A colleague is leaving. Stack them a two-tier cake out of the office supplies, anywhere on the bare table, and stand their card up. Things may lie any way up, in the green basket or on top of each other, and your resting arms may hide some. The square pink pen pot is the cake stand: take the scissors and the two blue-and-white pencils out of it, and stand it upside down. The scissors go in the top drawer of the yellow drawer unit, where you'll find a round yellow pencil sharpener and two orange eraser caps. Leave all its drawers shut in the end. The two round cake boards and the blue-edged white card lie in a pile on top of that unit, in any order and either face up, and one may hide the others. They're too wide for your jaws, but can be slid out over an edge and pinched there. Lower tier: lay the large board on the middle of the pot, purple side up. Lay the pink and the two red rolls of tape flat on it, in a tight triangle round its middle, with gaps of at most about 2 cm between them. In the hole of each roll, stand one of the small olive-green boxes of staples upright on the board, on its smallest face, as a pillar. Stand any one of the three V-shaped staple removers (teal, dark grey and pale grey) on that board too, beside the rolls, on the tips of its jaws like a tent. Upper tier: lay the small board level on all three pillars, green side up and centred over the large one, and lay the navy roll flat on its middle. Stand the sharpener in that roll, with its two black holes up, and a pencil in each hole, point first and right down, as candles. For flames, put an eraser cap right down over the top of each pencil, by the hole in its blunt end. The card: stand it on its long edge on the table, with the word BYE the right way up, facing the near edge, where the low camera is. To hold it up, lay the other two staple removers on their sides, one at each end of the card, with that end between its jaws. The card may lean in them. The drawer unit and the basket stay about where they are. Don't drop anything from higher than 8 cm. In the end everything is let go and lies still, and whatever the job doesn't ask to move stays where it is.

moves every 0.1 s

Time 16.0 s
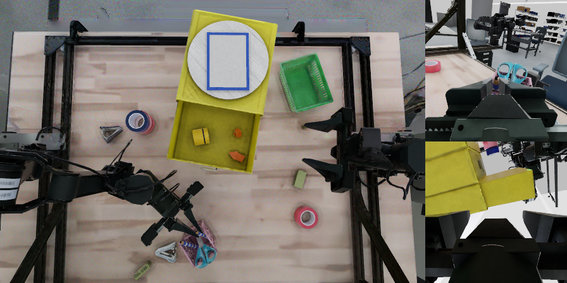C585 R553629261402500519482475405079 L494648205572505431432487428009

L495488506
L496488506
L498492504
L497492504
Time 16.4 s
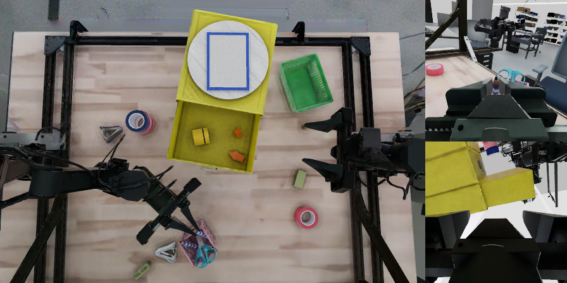C585 R553629261402500519482475405079 L493643207572505431432487428009

L496489505
L496487507
L496487507
L495487506
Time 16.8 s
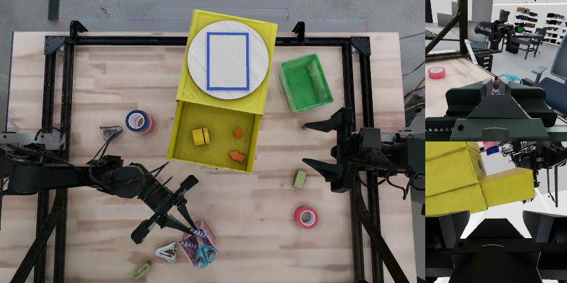C585 R553629261402500519482475405079 L492638209572505431432487428009

L496491505
L498489503
L499488501
L499485501
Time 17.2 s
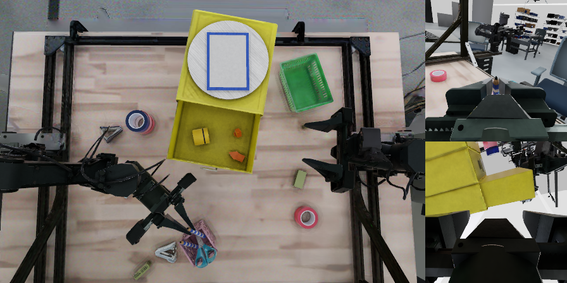C585 R553629261402500519482475405079 L491634210572505431432487428009

L499484502
L499484501
L500488501
L500488500
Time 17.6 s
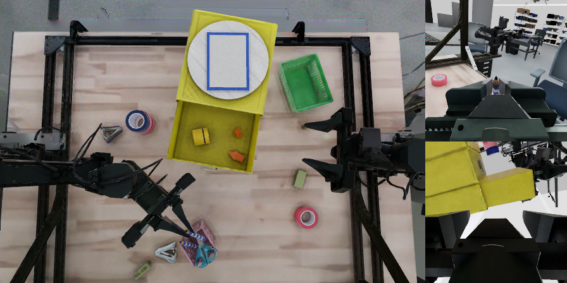C585 R553629261402500519482475405079 L491629210572505431432486428009

L500487500
L500485500
L499487500
L499493500
